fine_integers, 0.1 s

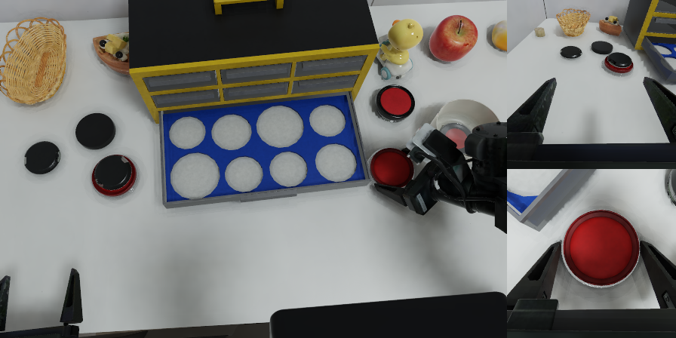R 285 -209 17, 51 49 -71, 69 -72 0, 81. L 130 339 99, 99 1 -13, 2 -100 9, 92. Camera 74 50 656, 34 -2 -94, -7 -100 0
28482,-20910,1707,-24722,-9980,-10265,8087,12999,33946,9908,23220,1233,20292,9160

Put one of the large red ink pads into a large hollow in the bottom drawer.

28552,-20840,1836,-24727,-9979,-10276,6592,12999,33946,9908,23220,1233,20292,9160
